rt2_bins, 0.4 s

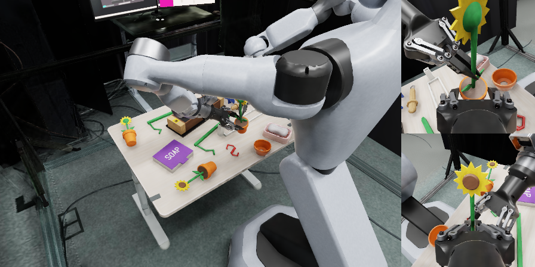R 353 6 159, -41 56 -72, 84 53 -6, 8. L 362 -6 107, -25 -80 -55, -88 42 -22, 63. Camera -252 611 825, 62 -41 -67, -56 -83 -1

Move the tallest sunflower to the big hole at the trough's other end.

0 127 128 128 128 128 128 255 128 128 128 128 128 128 33
